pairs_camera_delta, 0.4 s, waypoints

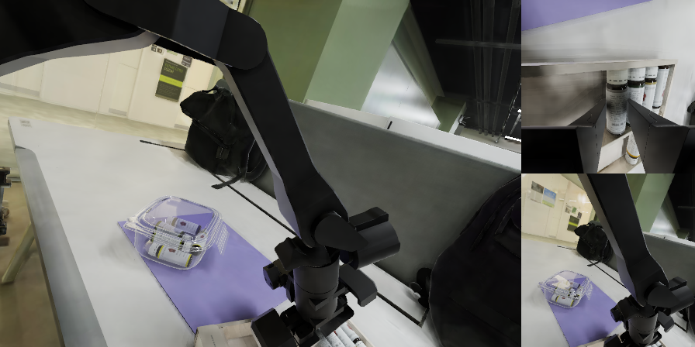R 88 256 398, 12 87 49, 87 -32 37, 21. Camera 318, 34 -91 -23

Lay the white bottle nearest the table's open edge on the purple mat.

position x=+8 y=-51 z=-19 grip=-5
